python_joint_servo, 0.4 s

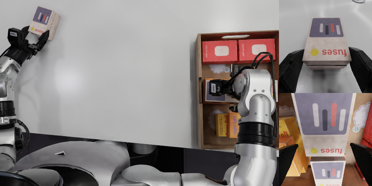R joints -9 -88 25 11 0 -5 75, 197 -360 68, -2 0 -100, 100 -6 -2, 77. L joints -15 28 2 15 -16 28 -27, 392 212 47, 84 -29 -47, -32 -95 2, 57. Camera 147 -198 740, 7 13 -99, 1 -99 -13
right.servo_j([-0.161, -1.537, 0.441, 0.191, -0.002, -0.092, 1.311])
right.gripper.move(0.077)
left.servo_j([-0.266, 0.494, 0.038, 0.263, -0.288, 0.488, -0.464])
left.gripper.move(0.057)

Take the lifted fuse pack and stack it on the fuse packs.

right.servo_j([-0.161, -1.537, 0.442, 0.190, -0.002, -0.092, 1.310])
right.gripper.move(0.039)
left.servo_j([-0.265, 0.489, 0.040, 0.262, -0.284, 0.494, -0.464])
left.gripper.move(0.077)
